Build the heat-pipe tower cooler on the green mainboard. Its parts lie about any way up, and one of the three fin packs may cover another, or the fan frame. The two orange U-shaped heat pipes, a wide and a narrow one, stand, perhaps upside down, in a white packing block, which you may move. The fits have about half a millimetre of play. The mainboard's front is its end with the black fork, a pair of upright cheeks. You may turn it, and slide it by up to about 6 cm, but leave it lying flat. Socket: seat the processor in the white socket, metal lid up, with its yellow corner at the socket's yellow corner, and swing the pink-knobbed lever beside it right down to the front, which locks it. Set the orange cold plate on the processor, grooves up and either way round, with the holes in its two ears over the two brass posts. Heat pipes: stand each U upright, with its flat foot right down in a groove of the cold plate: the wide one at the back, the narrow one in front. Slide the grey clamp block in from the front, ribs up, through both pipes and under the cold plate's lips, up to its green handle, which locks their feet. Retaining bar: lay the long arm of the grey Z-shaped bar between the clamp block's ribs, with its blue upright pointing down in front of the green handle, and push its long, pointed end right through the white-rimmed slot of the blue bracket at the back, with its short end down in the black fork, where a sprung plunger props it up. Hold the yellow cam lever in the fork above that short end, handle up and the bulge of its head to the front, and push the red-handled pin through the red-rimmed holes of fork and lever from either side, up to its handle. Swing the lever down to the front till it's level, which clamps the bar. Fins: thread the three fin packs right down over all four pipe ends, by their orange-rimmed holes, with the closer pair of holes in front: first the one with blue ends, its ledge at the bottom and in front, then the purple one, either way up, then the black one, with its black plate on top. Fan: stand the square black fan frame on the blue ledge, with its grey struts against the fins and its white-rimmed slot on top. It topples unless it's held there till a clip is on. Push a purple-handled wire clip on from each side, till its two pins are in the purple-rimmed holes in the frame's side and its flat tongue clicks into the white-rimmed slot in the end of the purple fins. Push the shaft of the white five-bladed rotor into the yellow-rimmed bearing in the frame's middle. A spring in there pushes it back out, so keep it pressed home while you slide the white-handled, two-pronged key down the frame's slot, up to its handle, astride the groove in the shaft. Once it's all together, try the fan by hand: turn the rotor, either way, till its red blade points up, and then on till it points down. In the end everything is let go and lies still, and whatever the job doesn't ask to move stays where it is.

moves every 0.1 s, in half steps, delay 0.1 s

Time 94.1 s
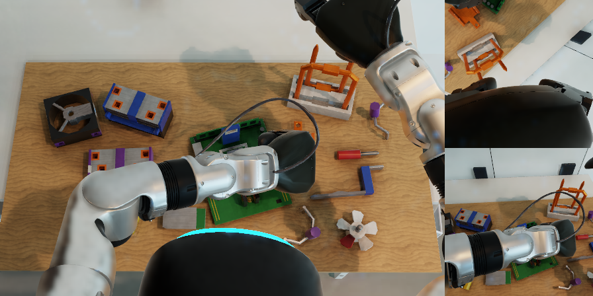C568 R529652355478589540426458552051e566640284 L515704327465588531594535506006e466652298

L503502498
L503500498
hold
hold
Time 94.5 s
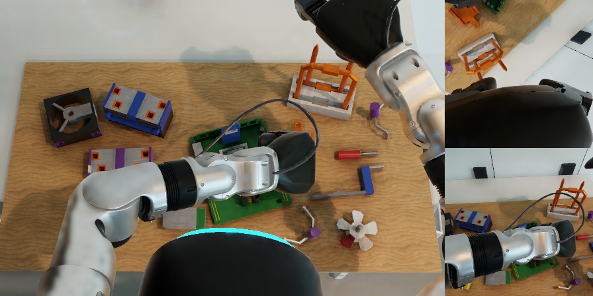C568 R529652355478589540426458552051e566640284 L515705327465588532594534506006e466652298

L502486499
L502474499
L503464498
L503460500
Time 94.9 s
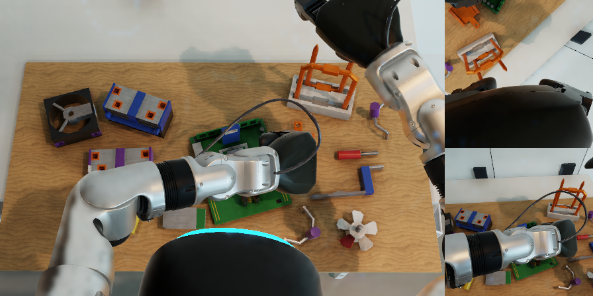C568 R529652355478589540426458552051e566640284 L515702326465588532594535506006e465652298

L503472500
L501484502
L500492503
L500494503
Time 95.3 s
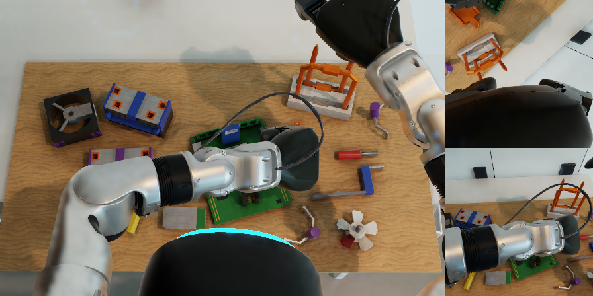C568 R529652355478589540426458552051e566640284 L515699326466588532594535505006e464650299

L500494503
L501494504
L500496503
hold
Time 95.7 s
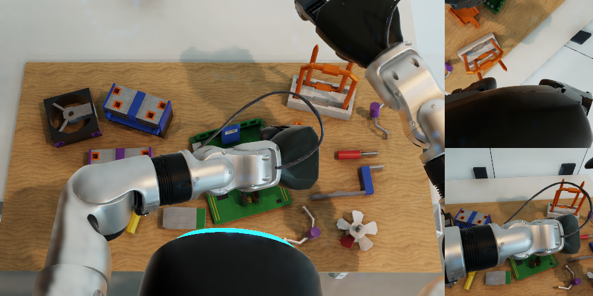C568 R529652355478589540426458552051e566640284 L515698326466588532594534506006e464650299

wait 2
L498504501
L495508504
L495510504
L494514502
L491516502
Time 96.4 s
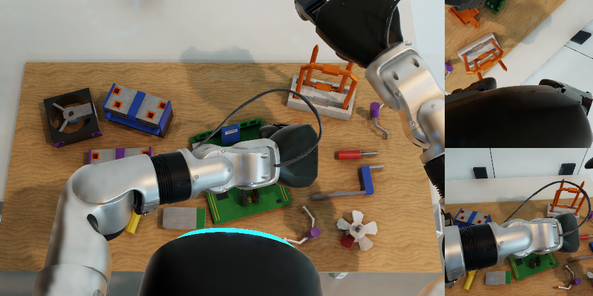C568 R529652355478589540426458552051e566640284 L515699327466589532594533506006e464650299

L493514501
L496516501
L496518501
L494516499
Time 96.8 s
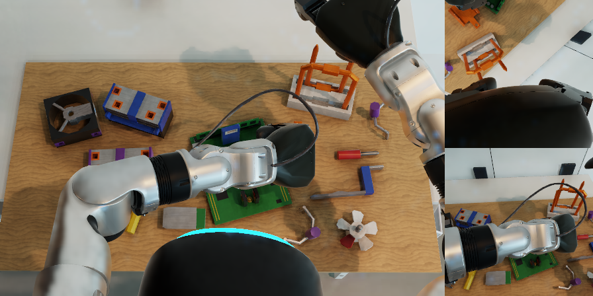C568 R529652355478589540426458552051e566640284 L514701328466589531594534507006e464651299

L498516497
L502518496
L499518498
L499518498
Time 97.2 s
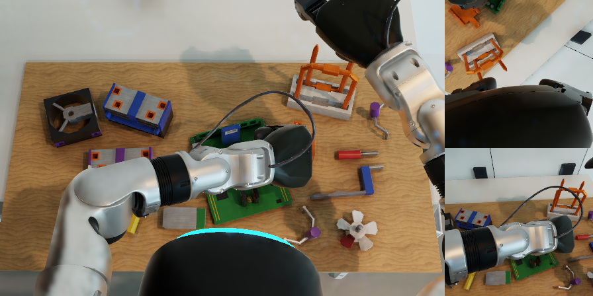C568 R529652355478589540426458552051e566640284 L514703328466589531594534506006e464651298

L499518496
L498516497
L499516496
L500518497
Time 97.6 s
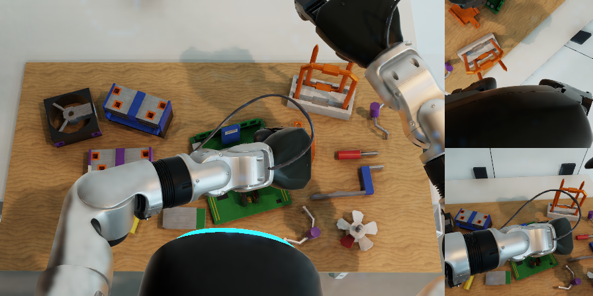C568 R529652355478589540426458552051e566640284 L513704328466589531594534506006e465652298

L499518498
L496516495
L495512494
L495510494
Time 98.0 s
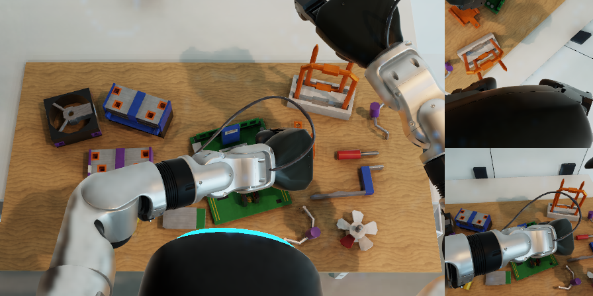C568 R529652355478589540426458552051e566640284 L514705328467589532594533506005e466653298

L495510494
L495510494
L496510495
L496508495
L495506497
